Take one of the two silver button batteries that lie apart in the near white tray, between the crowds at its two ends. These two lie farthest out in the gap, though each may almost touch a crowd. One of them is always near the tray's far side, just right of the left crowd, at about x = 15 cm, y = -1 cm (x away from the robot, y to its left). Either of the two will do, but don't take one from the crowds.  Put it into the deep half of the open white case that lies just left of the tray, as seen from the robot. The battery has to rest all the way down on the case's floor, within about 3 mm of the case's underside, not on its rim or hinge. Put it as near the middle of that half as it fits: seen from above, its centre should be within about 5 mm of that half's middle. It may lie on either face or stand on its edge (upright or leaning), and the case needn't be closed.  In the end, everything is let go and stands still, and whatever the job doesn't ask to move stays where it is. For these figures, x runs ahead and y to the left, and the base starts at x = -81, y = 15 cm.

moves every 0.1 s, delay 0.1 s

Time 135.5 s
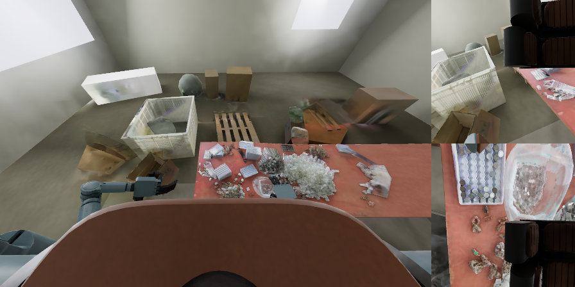C550 R600724319515598487458494410145e602631234 L407678325468548582595511530147e389631245 E500550

R484504491498494502500e506498499
R486505491498495501500e505498499
R489504492498496501500e503498500
R491503494498497501500e502498500
R496501497e501498501
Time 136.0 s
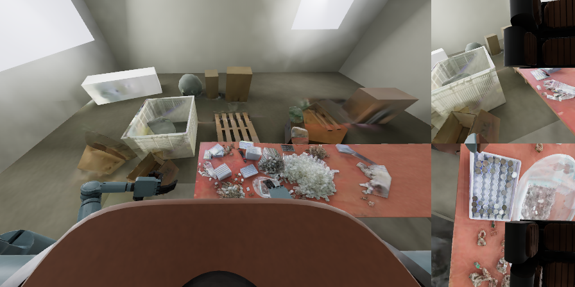C550 R592727314514598484467489406145e605631231 L407678325468548582595511530147e389631245 E500550

R498501499e500498503
hold
hold
hold
hold
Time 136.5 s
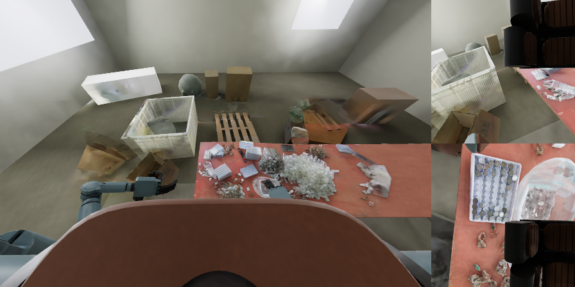C550 R591727313514598483467489406145e605631231 L407678325468548582595511530147e389631245 E500550

R503505497500499500464
R505510494500499500464
R505512493500500500495
R505511494
R505511494
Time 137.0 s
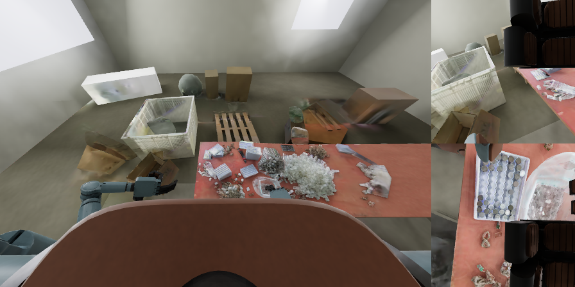C550 R594731311514598484467489406104e604632235 L407678325468548582595511530147e389631245 E500550

R505511495
R503508496
R503508496500500500466e490503519
R503509496499500500465e491505517
R502509498499500500493
